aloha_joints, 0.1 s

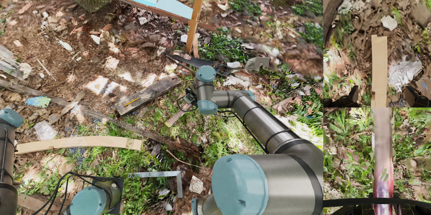R joints 95 -70 112 -132 -90 50, 523 -124 94, 1 0 -100, 71 71 0, 36. L joints 138 -86 117 -120 -90 125, 214 741 181, 0 0 -100, 98 22 0, 81. Camera 148 34 975, 35 3 -94, 7 -100 0
[2.406, -1.504, 2.035, -2.103, -1.570, 2.190, 0.92, 1.659, -1.226, 1.949, -2.297, -1.575, 0.878, 0.41]

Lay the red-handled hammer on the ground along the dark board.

[2.406, -1.504, 2.035, -2.103, -1.570, 2.190, 0.92, 1.846, -1.107, 1.795, -2.251, -1.573, 1.133, 0.00]
